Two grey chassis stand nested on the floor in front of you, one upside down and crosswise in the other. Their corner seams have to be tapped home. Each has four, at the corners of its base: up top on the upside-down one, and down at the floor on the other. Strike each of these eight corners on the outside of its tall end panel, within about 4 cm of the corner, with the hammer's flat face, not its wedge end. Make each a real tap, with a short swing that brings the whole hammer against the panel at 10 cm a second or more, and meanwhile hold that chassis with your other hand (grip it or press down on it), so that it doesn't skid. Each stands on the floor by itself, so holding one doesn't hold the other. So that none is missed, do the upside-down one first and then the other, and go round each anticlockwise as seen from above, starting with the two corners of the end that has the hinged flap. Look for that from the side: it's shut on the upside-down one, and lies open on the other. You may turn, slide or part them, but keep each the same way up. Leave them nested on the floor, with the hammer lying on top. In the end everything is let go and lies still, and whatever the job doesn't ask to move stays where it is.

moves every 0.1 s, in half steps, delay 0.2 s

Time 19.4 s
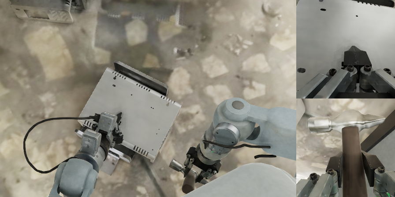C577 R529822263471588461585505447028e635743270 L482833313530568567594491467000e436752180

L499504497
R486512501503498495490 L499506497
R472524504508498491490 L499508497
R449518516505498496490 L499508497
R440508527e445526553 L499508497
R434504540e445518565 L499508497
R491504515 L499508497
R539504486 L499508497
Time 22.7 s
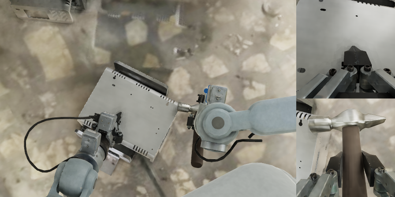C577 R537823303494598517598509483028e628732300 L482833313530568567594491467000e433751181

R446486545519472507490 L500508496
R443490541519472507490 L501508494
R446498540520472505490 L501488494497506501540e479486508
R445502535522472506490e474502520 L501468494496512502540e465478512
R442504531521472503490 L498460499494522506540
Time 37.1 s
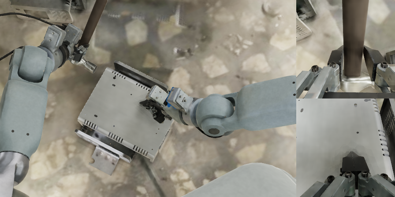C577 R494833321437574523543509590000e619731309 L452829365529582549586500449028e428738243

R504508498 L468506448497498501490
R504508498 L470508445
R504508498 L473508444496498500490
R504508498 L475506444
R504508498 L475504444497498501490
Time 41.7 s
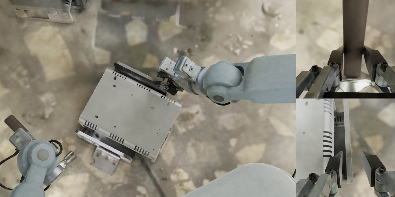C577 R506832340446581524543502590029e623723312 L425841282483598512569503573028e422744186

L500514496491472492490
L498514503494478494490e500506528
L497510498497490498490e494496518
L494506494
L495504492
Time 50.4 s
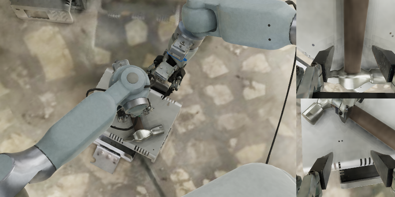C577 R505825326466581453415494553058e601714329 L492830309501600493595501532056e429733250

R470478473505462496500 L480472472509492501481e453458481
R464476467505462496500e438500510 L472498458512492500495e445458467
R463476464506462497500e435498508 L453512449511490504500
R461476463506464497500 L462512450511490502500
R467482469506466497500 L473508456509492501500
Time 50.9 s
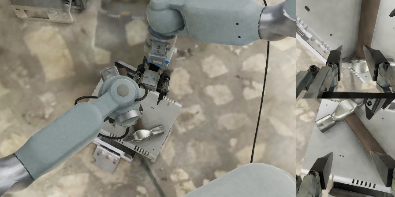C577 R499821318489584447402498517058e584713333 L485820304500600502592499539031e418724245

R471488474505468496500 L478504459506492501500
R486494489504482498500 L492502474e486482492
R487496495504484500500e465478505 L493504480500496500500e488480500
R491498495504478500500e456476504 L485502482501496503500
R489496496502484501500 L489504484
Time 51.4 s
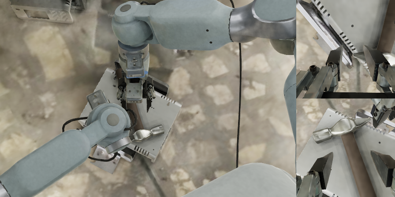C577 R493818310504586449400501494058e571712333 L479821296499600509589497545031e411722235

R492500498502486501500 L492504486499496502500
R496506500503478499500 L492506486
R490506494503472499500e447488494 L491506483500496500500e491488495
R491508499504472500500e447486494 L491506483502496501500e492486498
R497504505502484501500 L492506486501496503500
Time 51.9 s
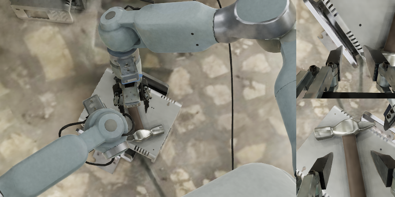C577 R492819308514587453403502475058e562709333 L476821294497599510588498548031e409720234

R497500505 L494508487502496501500
R499498506 L494510490502494501500
L495512488502494501500
Re494486503 L499508490e500496504
Re494486503 L501506491e499494506
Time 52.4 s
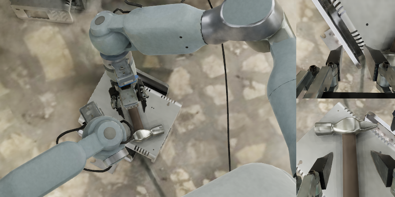C577 R491820309519587455406502466058e556708333 L475822292495599512586498551031e408719232

R498498503 L498504496
R497498501 L499504497
R496498500 L500504496
R496498500 L499502497
R496496500 L499502497
R497496501 L499502497
R497498501 L500504496
R497498501 L500504496
R497498501 L499504497
R497498501 L501502498
R497498501
R497498501
hold
R501522503502502501500
R504546505502504501500
R509552501
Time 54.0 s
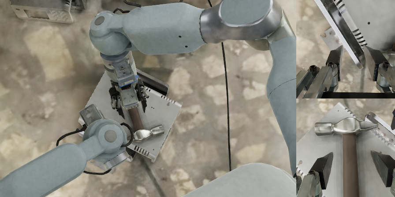C577 R491820309518588455406502466058e555707333 L475823291495599513585497552031e407718232

R506546497
R501532498
R501522498 Le500490512
R503512499499502497460 Le500488512
R501506498498500499460
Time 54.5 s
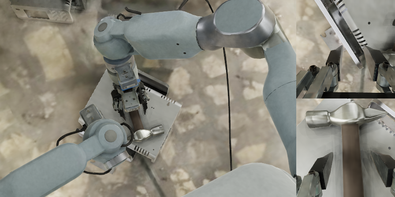C577 R492830309517588455406502467058e554712331 L475823291495599512585498552031e408718233

R501502498500500500460
R502502497500500500472
R501502498500500500473
R501502498500500500473
hold
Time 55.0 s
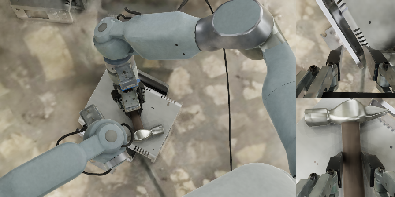C577 R492830309518588455406502467028e554712331 L474823291495599512585498552031e407716234

R505482503500518500490 L496504500500494500500
R511460509502534501490 L491506499500486500500
R519450523501538503490 L479516499501478498500
R516448528501538503490 L469522501502472497500
R523456532499538502490 L474520501499468497500
R529462538499538502490e589484506 L488514505499466497500
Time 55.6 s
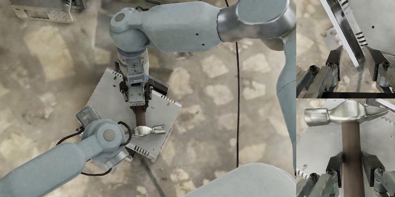C577 R495826312509588454401503486028e564709334 L473824291495599513580497559031e407717233

R534468545501538503490e591488500 L491512504500470500500
R535470544498538503490 L487514499497472501500
R538478541498538503490 L488514497497478501500
R539482548499540502490 L487512499497484501500
R542486551499540502490 L489512496497488501500
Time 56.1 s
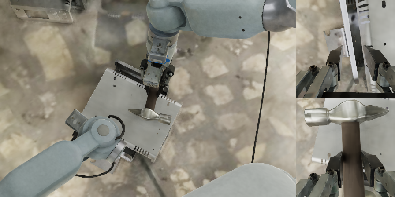C577 R505818324491588454403503525028e588704335 L468828292492599510559496581031e408721230

R540490549501538503490 L490510497499490502500
R542498546499538502490 L495510497497490501500
R543504542499538502490e567508472 L497510498498490499500
R544512540501540503490e564512470 L496510500500490500500
R543518537501540503490 L495512497500490500500
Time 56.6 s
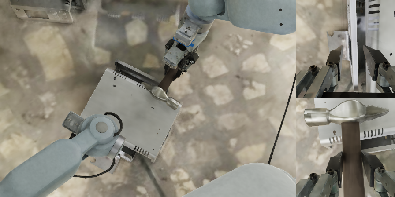C577 R517817337475589461418502557028e606701331 L466831291490599508550498586031e409723230

R540526531499540502490 L498508496500494500500
R537532529500540500490 L500502500e499492509
R537538524501538498490 Le498490511
R536542521501538498490
R532544517501538498490
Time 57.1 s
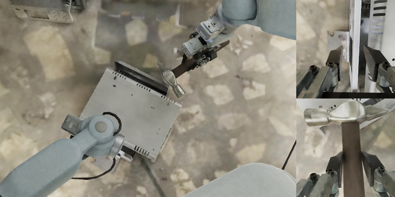C577 R529825347463589474444501583028e619704324 L465833291490599507545498589031e410723230

R531546514503538499490
R516526505500522500490e517516482
R512522503501522498490
R508524514504528498490
R512520507502522497490
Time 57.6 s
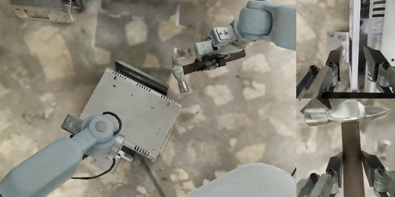C577 R537835351460591487471501596028e624707319 L465833291490599507546498589031e409723231

R510514506500526496490
R502508515503532495490
R501504510502520497490
R497498505500522496490
R498494515501534494490
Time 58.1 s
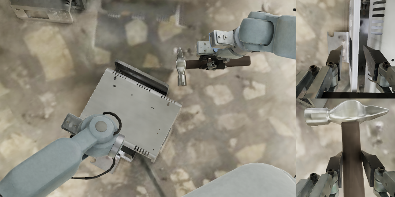C577 R541841354463593499495499600028e626709317 L465833291490599507546498589031e409723231

R493490512501538494490
R490490506501538494490
R485494498500536496490
R482498494499536497490
R483504493499534497490
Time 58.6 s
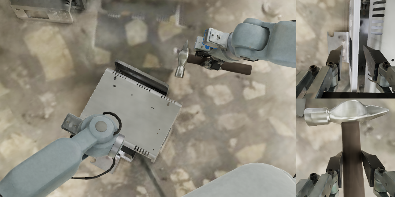C577 R543841356472596510526497596028e627712315 L465833291490599507546498589031e409723231

R485506494501530498490
R487502495500516500490e490504506
R489496498e494492510
R493492508
R493492508
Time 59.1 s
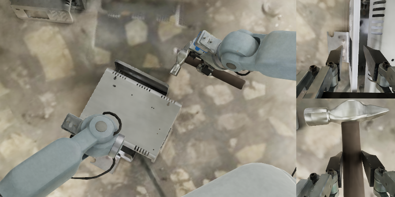C577 R541843354478596515548497588028e625717314 L465833291490599507546498589031e409723231

R494496506
R495496504
R495496504
R494494503
R494494503
R494496503
R495496504
R495496504
R495496504
R495496504
R495504504 L500514500
R497512505503500502490 L500528500
R499518502 L499534497
R503522495502498501490e487494513 L499530497
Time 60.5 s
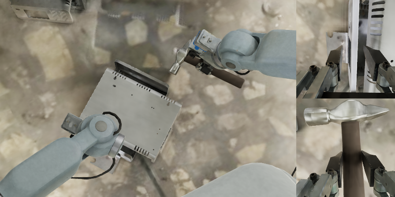C577 R540842355478596516548496588028e625716315 L465833292490599508545498589031e410723231

R502522497e485490517 L500522500497502501469
R503520502503498499490 L503518502498502499469
R500518504 L502510504500500500480
R499518502504500500490 L500504500
R495526488 L501504498
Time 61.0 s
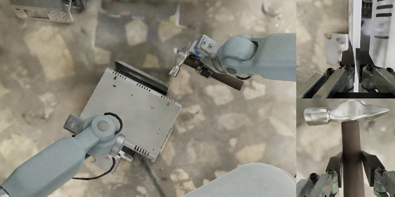C577 R540848355477596518547495588028e622716317 L465839292490599507546498589004e412726232

R491534476e479510508 L501504498
R479524453e481508509 L501504498
R472506442 L503506499
R463496434 L502506501
R484500479 L501504498
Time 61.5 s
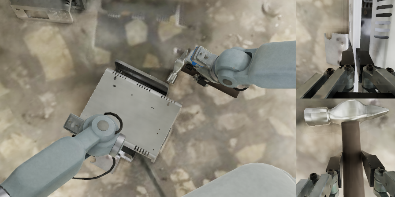C577 R539854350477595520548493588028e619719317 L465839292490599507546499589004e412726232

R512500530 L501504498
R505492559497496498490 L503504499
R491484569497496494490 L503506499
R463482566499496495490e447486538 L503506499
R448486557499496497490e437488539 L503504499
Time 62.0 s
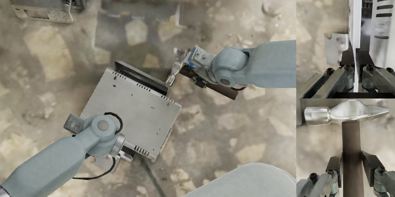C577 R537853350478596517545495589028e617719319 L465839292490599507546499589004e412726232

R449490551499496495490 L503504499
R453492549499496495490 L503504499
R446492547499496495490 L503504499
R445492546e427488529 L503506499
R443492545499498497490e423482529 L502506501
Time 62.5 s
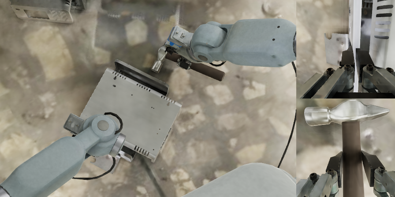C577 R525851362482597513542496591028e602717326 L465839292490599507546499589004e412726232

R446492545500496496490 L503504499
R447494543499496495490 L503504499
R444496536499498495490 L503504499
R442500528498496492490e403488510 L503504499
R442504519496494491490e394486507 L502506501
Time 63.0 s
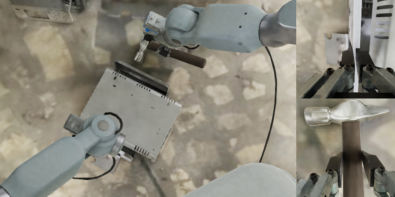C577 R510850370485598510538497592028e584716331 L465839292490599507546499589004e412726232

R452500490501494494490 L502504501
R468498465 L503504499
R475500436 L503506499
R490500478e483482506 L503504499
R514500531e476472509 L503504499
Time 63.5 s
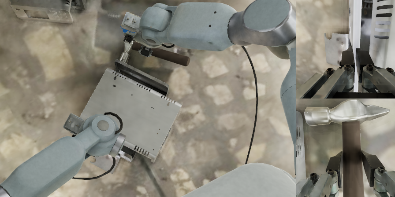C577 R499851367489599510536495593028e569715332 L465839292490599507546499589004e412726232

R519472542500500504490 L502506501
R517444538502502508490 L502504501
R507430516502506515490 L502504501500500500527
R492428498503508523490e563442516 L502504501500500500527
R486432476499510530490e571448510 L501474498500500500521
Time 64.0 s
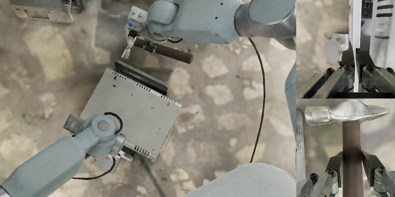C577 R501847371486599508536497593028e571709334 L465839292490599507546499589004e412726232

R490436473501510531490 L501444498500500500506
R494446464503506530490 L494442503501500498540
R484450453505500531490 L488456505503500499540
R473460440504494521490 L480466498500500500540
R473470435501492510490 L482466499500502500540
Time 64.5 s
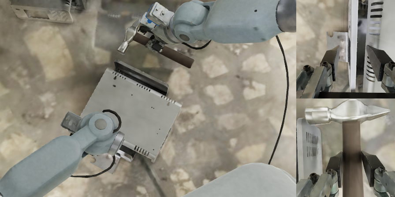C577 R501831368464592513544504590028e591700336 L465832292490599507545499589040e409723231

R471476432501490505490 L487478502502502501531
R471478439503492502490 L497492501500500500518
R474482438502494501490 L501498498500500500505
R473482435502492501490
R472484433502492501490
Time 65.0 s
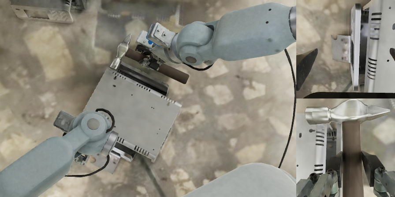C577 R495825351455588514538505592028e597698335 L461826291490599507546499589101e407719229

R472486433503492499490e492514498
R472492433503494499490e489520498
R469494431501494503490
R471506434501492505490
R476520442502494508490
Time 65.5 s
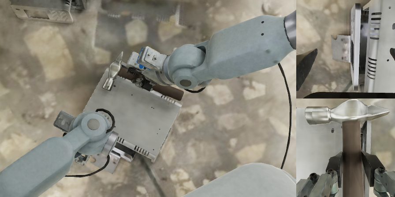C577 R490822338456588514533502594028e595700335 L461826291490599507546499589101e407719229

R488532465
R497538482
R498528499
R499518502
R497508498500498500531
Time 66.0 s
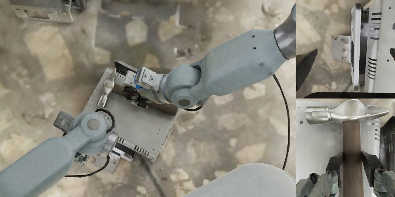C577 R486828327452587513530502595028e592706334 L461826291490599507546499589101e407719229

R498502499500498500531e505510496
R500500500500500500526e508508495
R504506498498502499509
R505508496
R505506496
